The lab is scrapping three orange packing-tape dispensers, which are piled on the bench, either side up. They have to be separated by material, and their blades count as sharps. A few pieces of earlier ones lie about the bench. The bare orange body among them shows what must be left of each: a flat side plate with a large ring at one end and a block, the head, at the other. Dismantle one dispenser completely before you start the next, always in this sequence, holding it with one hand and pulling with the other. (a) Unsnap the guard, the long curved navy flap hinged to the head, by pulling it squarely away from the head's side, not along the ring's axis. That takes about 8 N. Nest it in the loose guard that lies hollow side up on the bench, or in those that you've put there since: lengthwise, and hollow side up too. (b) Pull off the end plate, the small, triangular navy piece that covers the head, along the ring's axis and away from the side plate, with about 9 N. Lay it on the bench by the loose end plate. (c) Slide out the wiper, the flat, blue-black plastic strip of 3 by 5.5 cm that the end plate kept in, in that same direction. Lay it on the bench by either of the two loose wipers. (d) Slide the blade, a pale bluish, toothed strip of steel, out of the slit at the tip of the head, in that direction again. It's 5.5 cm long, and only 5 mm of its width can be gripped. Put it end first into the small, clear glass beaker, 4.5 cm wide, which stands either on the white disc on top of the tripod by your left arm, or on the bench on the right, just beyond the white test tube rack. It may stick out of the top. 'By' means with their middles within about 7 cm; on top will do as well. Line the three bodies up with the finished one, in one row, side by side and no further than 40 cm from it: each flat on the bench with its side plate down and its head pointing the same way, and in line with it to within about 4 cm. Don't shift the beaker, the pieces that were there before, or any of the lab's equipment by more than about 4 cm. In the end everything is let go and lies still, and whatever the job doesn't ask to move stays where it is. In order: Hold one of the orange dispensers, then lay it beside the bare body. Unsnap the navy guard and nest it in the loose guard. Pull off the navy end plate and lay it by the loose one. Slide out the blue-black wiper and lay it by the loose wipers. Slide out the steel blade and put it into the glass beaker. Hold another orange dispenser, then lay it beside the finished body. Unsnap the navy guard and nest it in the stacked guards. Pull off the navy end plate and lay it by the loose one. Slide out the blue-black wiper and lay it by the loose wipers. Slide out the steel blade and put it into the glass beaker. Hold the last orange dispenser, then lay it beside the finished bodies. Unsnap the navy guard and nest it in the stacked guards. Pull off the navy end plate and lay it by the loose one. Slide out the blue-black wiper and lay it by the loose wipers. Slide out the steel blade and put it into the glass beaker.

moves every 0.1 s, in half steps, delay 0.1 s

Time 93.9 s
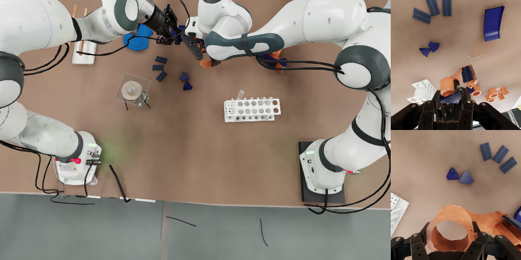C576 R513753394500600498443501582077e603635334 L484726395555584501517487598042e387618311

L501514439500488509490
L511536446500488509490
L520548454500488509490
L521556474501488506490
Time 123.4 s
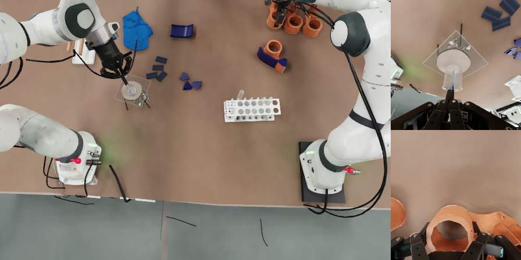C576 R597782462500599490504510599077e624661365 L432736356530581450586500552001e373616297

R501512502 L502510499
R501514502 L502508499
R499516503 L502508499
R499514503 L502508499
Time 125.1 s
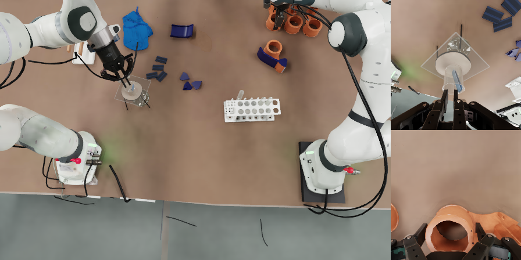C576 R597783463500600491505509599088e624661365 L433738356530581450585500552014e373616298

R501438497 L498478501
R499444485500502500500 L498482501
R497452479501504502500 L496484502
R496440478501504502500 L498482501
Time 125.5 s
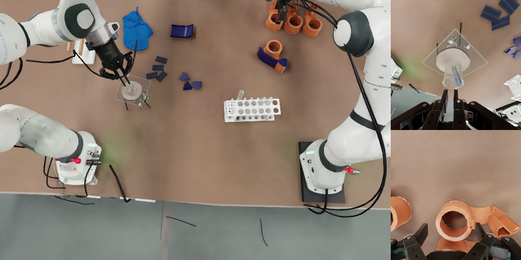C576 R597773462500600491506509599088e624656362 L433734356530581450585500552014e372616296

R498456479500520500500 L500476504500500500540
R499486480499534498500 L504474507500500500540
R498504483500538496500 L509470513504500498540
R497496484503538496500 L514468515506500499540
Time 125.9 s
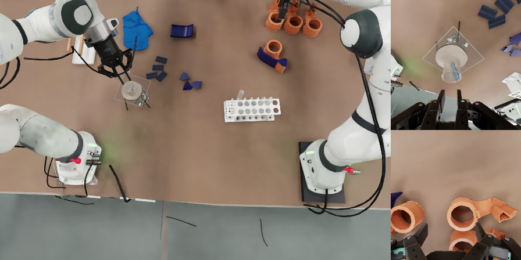C576 R597767458500600491527509596088e624649358 L434729357531582451585498552034e372617294

R497490479501538497500 L516470514506498499540
R498494479501540497500 L518470514504498500540
R499500480501540497500 L520478519505498497537
R497500481503538496500 L527482523507500496528
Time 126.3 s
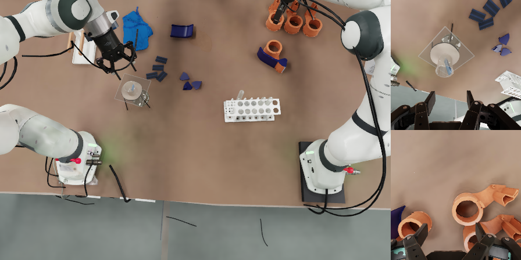C576 R596766453500600492557507582088e623645355 L438723361533584456585494553074e371617292

R498500479503538496500 L530488525512498496519
R499500480501538497500 L531490527513498498511
R497502481502538499500 L530492525512498496500
R497502481502538499500 L530490525512498496500
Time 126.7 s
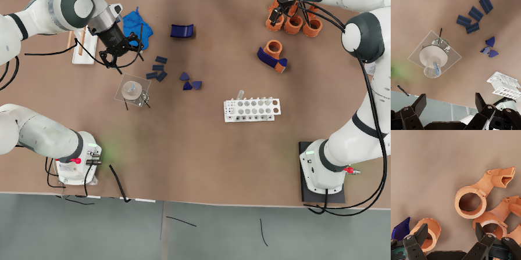C576 R596766450499600493578505563088e621643352 L445721366535586464584488553089e372617292

R498500479503538496500 L529490528512498496500
R497500479501538497500 L531490527510498497500
R497500481501540497500 L531490527510498497500
R500502482501540497500 L530494530513498498500
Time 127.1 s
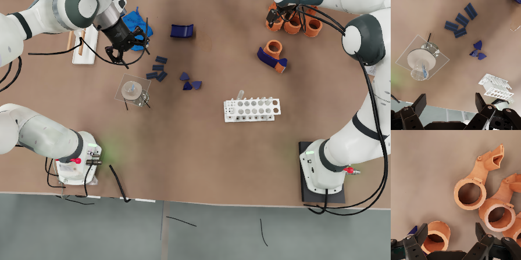C576 R595766446500600493591503541088e620640349 L450719371538588471583482553089e372617292

R499500480503538496500 L530492530513498498500
R497500479502538499500 L531490527512498496500
R498500479502538499500 L531490527510498497500
R500502482502538499500 L531492527512498496500
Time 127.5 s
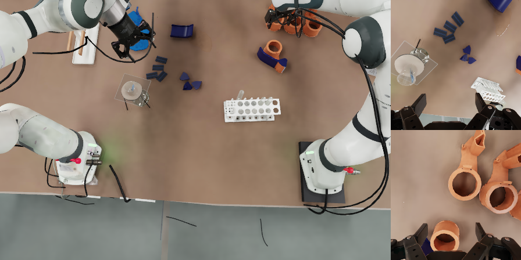C576 R595767442500600494600501510088e619638346 L457716377540590481581475552089e373617293

R497502481501538497500 L532492529513498498500
R497502479501538497500 L530492530512498496500
R497500481502540499500 L529492528511498499500
R497500481504540498500 L532492529511498499500
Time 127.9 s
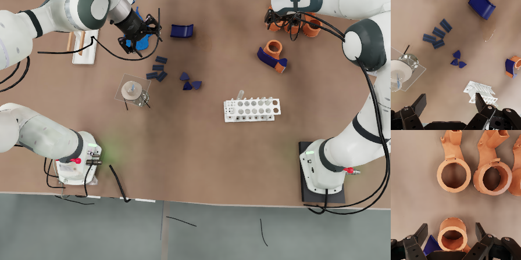C576 R594767438500600495599499484088e618636344 L462715382542590488580470551089e375617294

R499500480502538499500 L531492527513498498500
R499500480501538497500 L530492530513498498500
R499500480502538499500 L528492529513498498500
R499500480502538499500 L532490529511498499500
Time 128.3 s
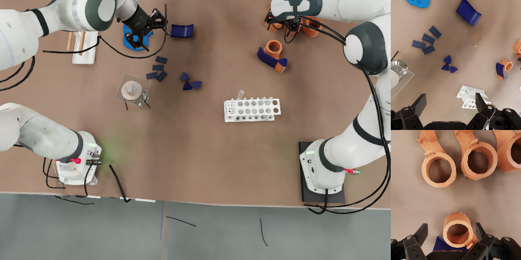C576 R593767434500600496588498453088e617634340 L469712388543590498579463549089e377616296

R497500479502538499500 L529492528511498499500
R499500480502538499500 L529492528511498499500
R497500481502540499500 L530492530513498498500
R499502480502540499500 L532492529513498498500
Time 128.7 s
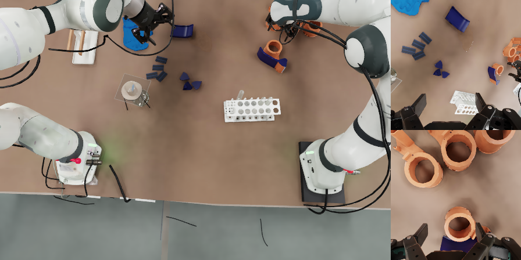C576 R593768431500600497574498432088e616632338 L474710393544589505578459547089e378616298

R497500481502538499500 L530492530513498498500
R497500481502538499500 L529492528511498499500
R497500481502536499500 L527492527511498499500
R499500485502530499500 L523494524509498500500
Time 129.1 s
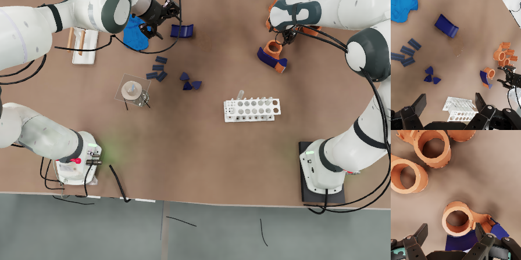C576 R593768427500600498552498415088e615631335 L480708398545588514576454545089e381617301

R498500487500522500500 L519496520507498501500
R501500493500512500500 L510498511
R500498496500512500500 L507498510504498500500
R501498493500514500500 L508498512
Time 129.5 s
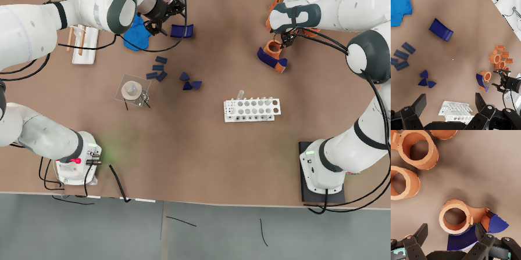C576 R592768425500600498541498409088e615630334 L483707401545587517576452544089e382617302

R498498492500514500500 L512500512504500500500
R500500491503514501500 L512500514504500500500
R499500494503514501500 L510498515504500500500
R501500493500512500500 L507498510504500500500
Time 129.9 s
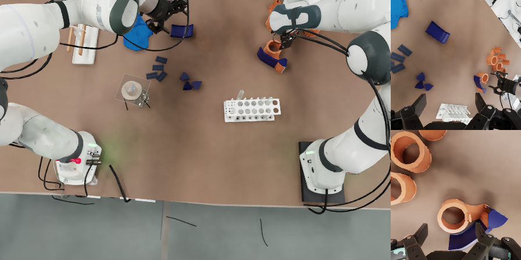C576 R592768424500600499531499405088e615630333 L485707403546586521576450542089e383617303

L505500506
L502502504
L499504503
hold
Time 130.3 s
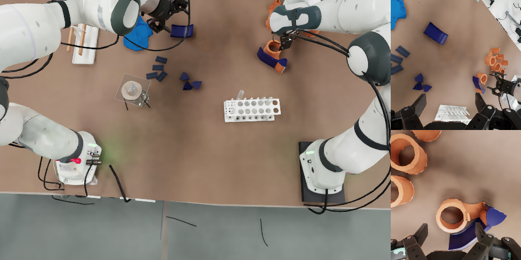C576 R592768424500600498529498404088e614630333 L486707404546586521575450542089e383617304

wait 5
R500528500501498502500
R500550500
R501550502
R497536504
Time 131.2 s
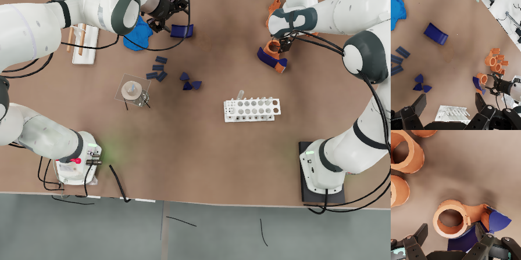C576 R593776423500600498530498405088e613632336 L486707404546586521576450542089e383617304

R496522502
R499530503
R500530504
R497520504
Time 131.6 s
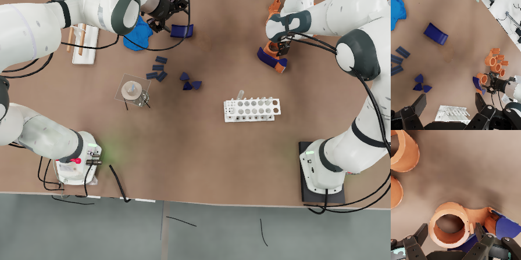C576 R593781423500600498530498405088e611635339 L486707404546586521576450542089e383617304

R496514502
R498514501
R499516503
R499516503
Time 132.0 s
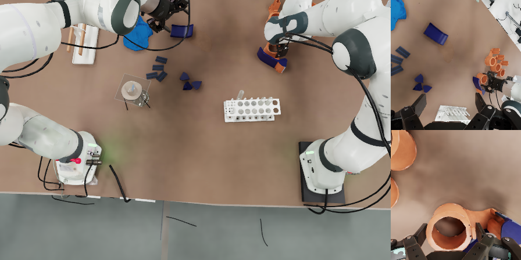C576 R593784423500600498530498405088e610636340 L486707404546586521576450542089e383617304

R497512504
R496506502
hold
R498500501503500501460
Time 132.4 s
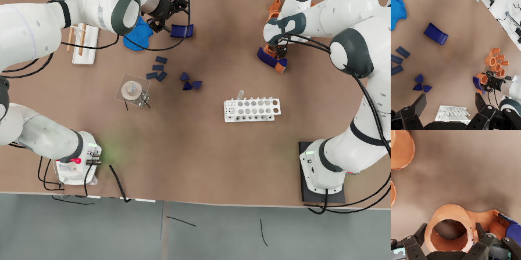C576 R592785423500600498530499405086e609637341 L486707404546586521576450542089e383617304

R500500500502500499460
R500500500500500500460
R500500500500500500460
R500500500500500500460
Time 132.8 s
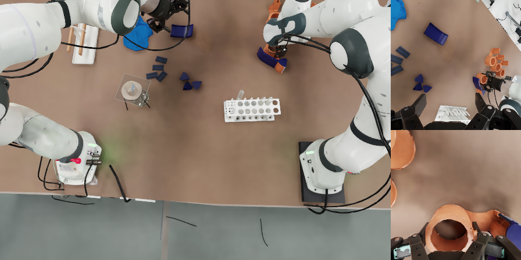C576 R592786423500600499530499405078e610637341 L486707404546586521576450542089e383617304

R500500500500500500460
hold
R500470500
R500440500
R502440499
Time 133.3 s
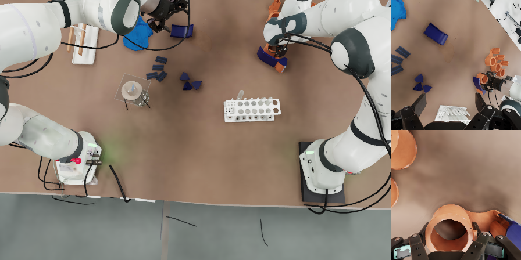C576 R592780424499600499530499405078e611635339 L486707404546586521576450542089e383617304

R496446496498498501490
R486450498
R479436499499496503490
R472442498495482509490
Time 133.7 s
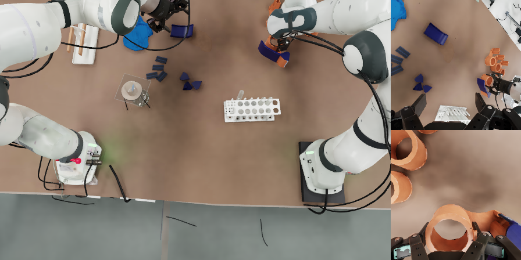C576 R589768423498600499532499405078e614631334 L486707404546586521576450542089e383617304

R466464499494470514490
R452476502494468519490
R445474501494468519490
R446476500495466521490
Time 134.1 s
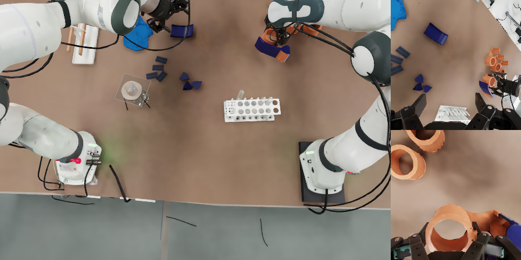C576 R580761423488599493553501415078e617629332 L486707404546586521576450542089e383617304

R447476501495466521490
R448478503495468522490
R445478502497468521490
R445476501500468522490
